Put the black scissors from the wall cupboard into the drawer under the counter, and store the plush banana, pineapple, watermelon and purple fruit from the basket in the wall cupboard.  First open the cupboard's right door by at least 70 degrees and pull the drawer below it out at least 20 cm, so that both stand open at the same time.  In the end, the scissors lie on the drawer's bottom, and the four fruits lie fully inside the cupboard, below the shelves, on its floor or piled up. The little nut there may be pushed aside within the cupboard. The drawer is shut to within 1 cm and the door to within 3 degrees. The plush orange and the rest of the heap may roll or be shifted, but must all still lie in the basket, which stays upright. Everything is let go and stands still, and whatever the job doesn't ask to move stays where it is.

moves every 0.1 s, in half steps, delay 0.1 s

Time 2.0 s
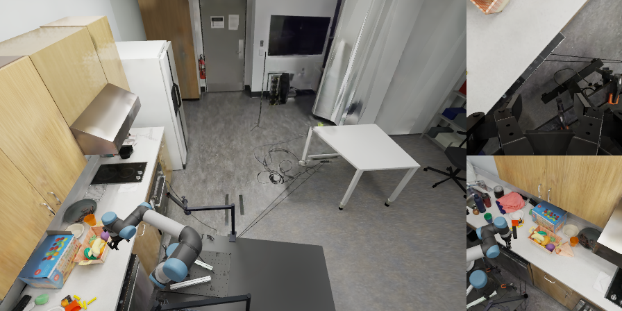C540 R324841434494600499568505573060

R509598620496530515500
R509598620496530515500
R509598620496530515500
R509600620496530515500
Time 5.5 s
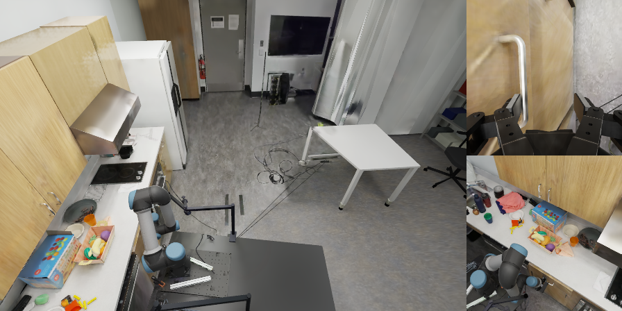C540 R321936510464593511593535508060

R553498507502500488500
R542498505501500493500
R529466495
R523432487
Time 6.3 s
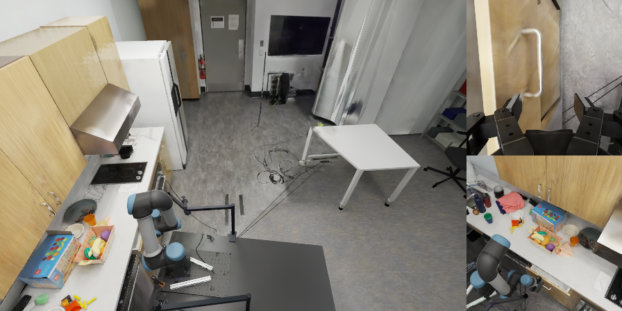C540 R331917505469595511595530508060

R430478434487496520500
R446508459493496512500
R473520486498498506500
R488508496
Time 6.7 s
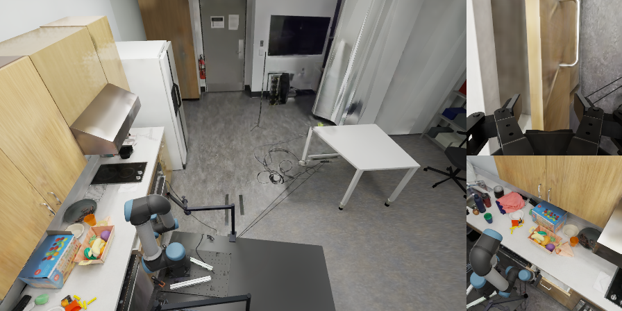C540 R321913494460592504592540508060

hold
hold
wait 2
R494514501
R489528501
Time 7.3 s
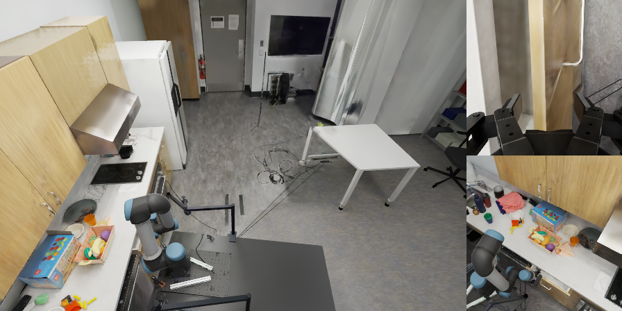C540 R320914494459591504591540508060

R488538503
R488536503
R507518503499500494500
R526502503502500488500
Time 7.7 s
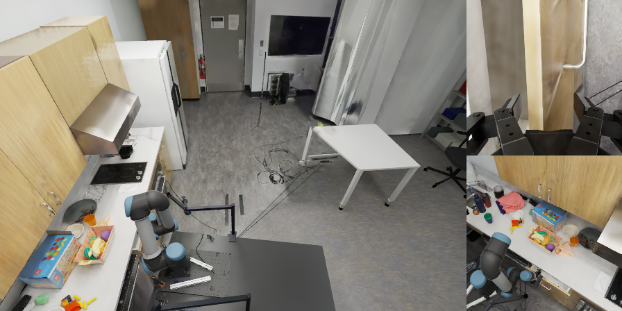C540 R318920494459591503591540508060

R553490507504500475500
R566490507505500465500
R589488510504500450500
R601484511505500443500
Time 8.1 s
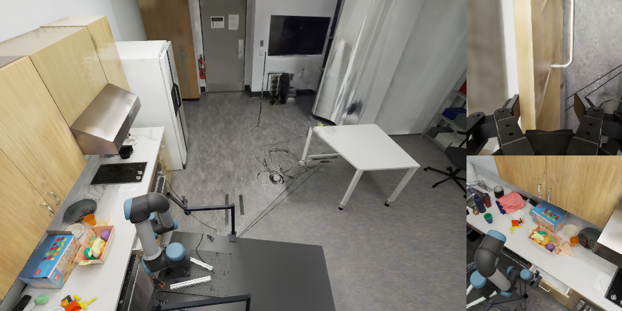C540 R327919495475597505597524508060

R608486512504500450500
R607488511504500463500
R597490511502500471500
R588490509504500473500
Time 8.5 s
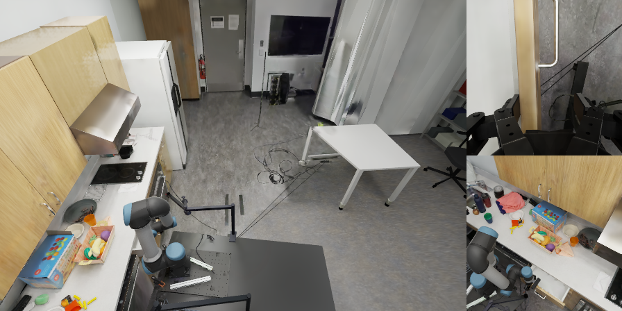C540 R346917496504600507600495509060

R566492507502500478500
R553496504501500486500
R527498501501500493500
R513498500
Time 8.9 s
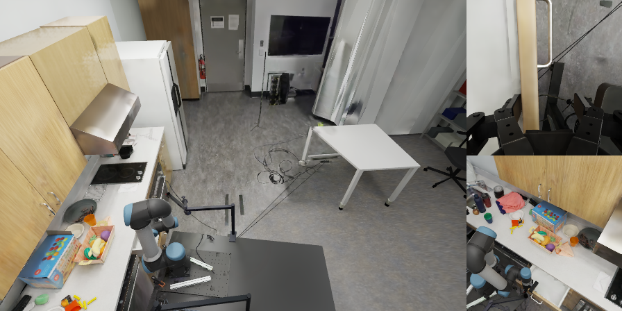C540 R358916498516598508598483509060

hold
hold
hold
R486458499
R470418496499498502500
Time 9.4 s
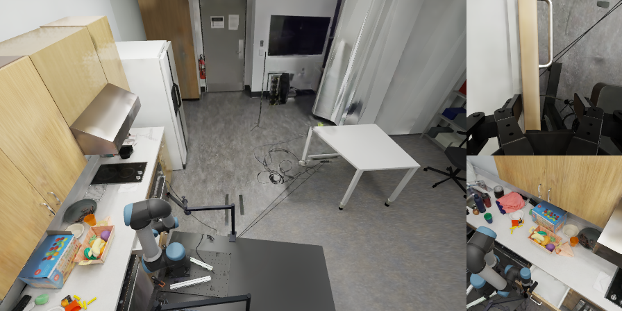C540 R358915497517598508598482509060

R423392494497484510500
R388398493492472519500
R366396488494464523500
R372392484497464523500
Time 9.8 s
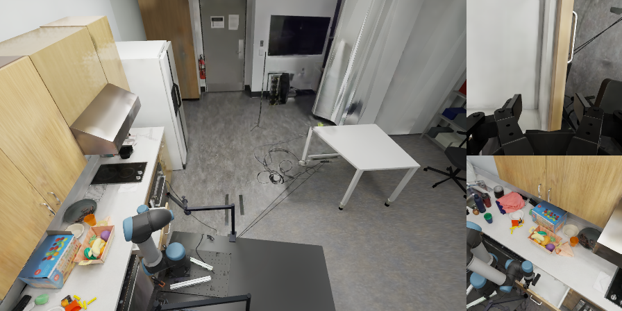C540 R344898496509599506597490520060

R388378474505468522500
R401370470514472521500
R419358464522478520500
R426354461523480519500
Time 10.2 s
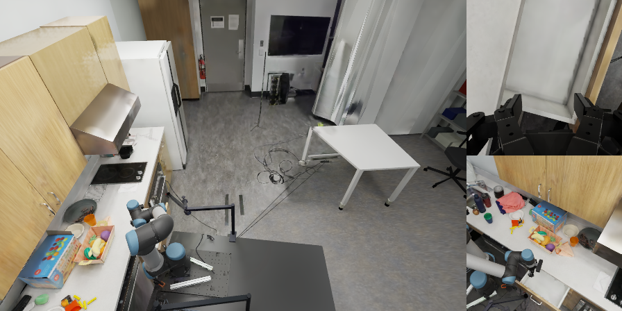C540 R324876491494599511592501539060

R430350459525482520500
R430350459525480520500
R431350458526480518500
R433350459526480518500
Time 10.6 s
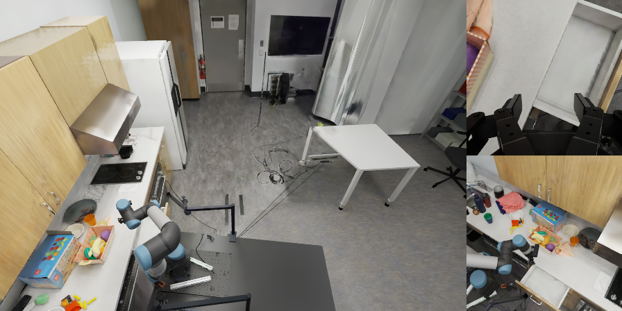C540 R312849484480595525586505550060

R431350458526482518500
R431350458525482520500
R431350458525482520500
R433348459525482520500
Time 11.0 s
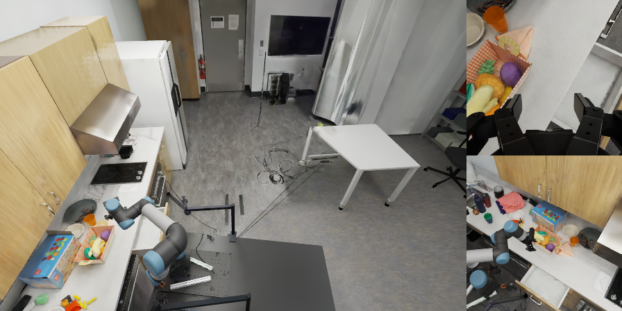C540 R299822476466587536579506561060

R433348459526482518500
R431348458526482518500
R428352458526482518500
R426352459525482520500
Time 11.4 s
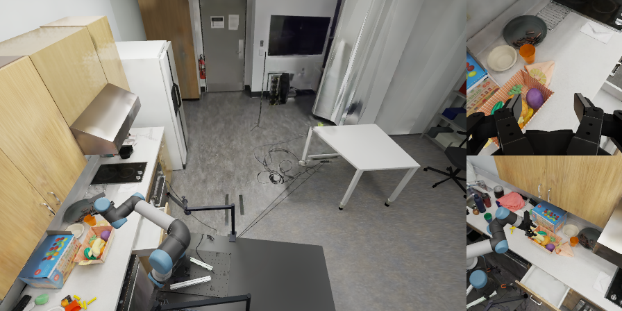C540 R287795469451575545571504571060

R416360461525484520500
R406362464525486520500
R387380471522490520500
R374394479521494522500
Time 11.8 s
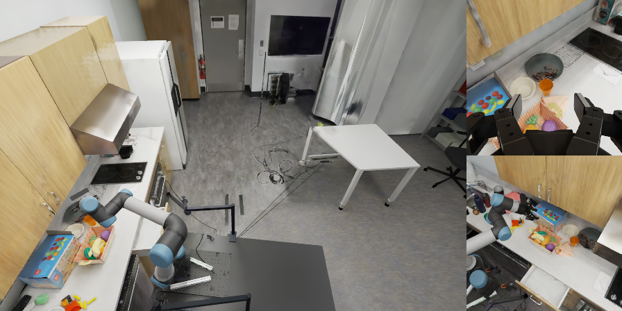C540 R271770462438560550563500577060

R384424484515498520500
R405440488513500516500
R451470494507500508500
R480486497
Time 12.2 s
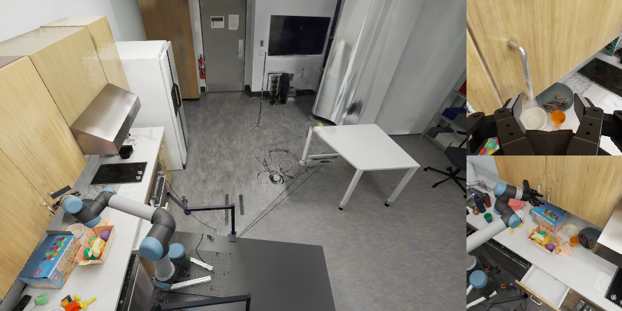C540 R252756459431548555562500578060

hold
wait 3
R483508512
R467520525
R457526535
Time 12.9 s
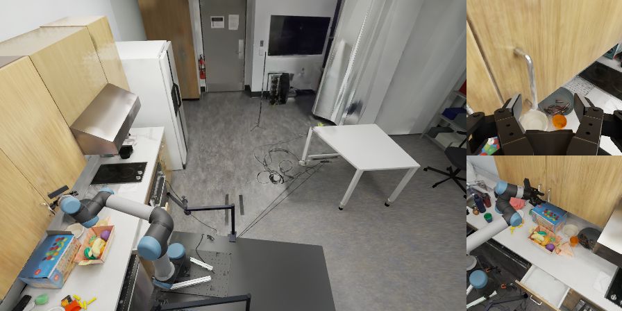C540 R250756460431547555562500578060

R460526534
R489516527
R517506521500498500500
R546500516500496500500
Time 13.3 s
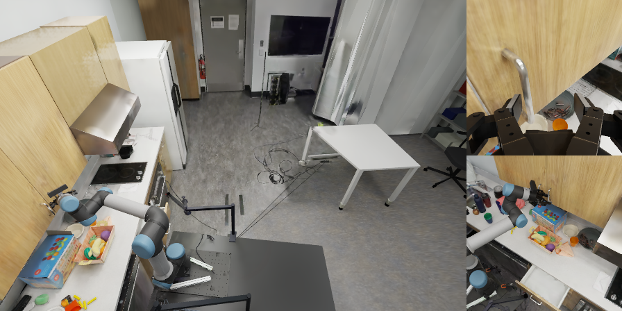C540 R245760466431547555562500578060

R557500518
R584500526500494500500
R599500533500494500500
R619500546500492500500
